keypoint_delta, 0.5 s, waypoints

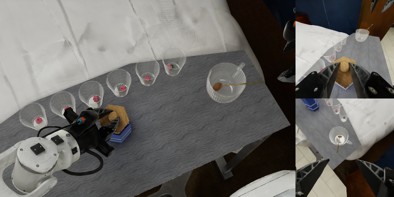R 336 780 400, -28 96 6, 30 3 95, 81. L -90 858 291, 57 57 59, 72 0 -69, 24. Camera 967, 0 93 37, 100 0 0

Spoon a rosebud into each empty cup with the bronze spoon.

R500500500498499496501500504 L500513500482502515517502482
